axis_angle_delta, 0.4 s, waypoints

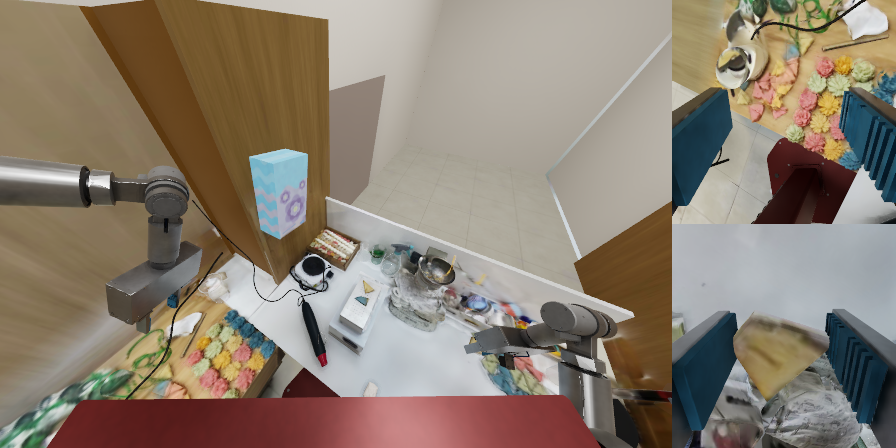R 199 -451 173, 5 22 -97, 4 97 22, 44. L 225 393 402, -26 42 -87, 92 -16 -35, 57. Base. Camera 59 -2 855, 72 -2 -70, -1 -100 1

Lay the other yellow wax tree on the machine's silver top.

right position: 8.0 14.0 1.3; rotation: 0.13 -0.21 0.97 37.3; gripper: 3.8
left position: 0.0 0.0 0.0; rotation: 0.96 -0.21 0.20 0.1; gripper: 5.6
base: 0.0 0.0 0.0
